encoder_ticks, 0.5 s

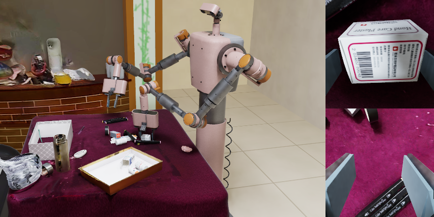R joints 144 -61 -118 -85 62 96 -25, 544 -271 137, 29 39 -88, 82 -58 1, 40. L joints -125 -104 154 -78 -33 101 -122, 406 -4 24, -9 -11 -99, 78 -62 0, 70. Camera 945 1739 857, -32 -88 -34, -94 34 0
3691,1355,706,1085,2751,3144,1764,40,629,860,3797,1159,1670,3195,659,70

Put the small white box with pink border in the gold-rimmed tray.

3691,1355,706,1085,2751,3144,1764,40,631,860,3798,1159,1672,3195,657,59
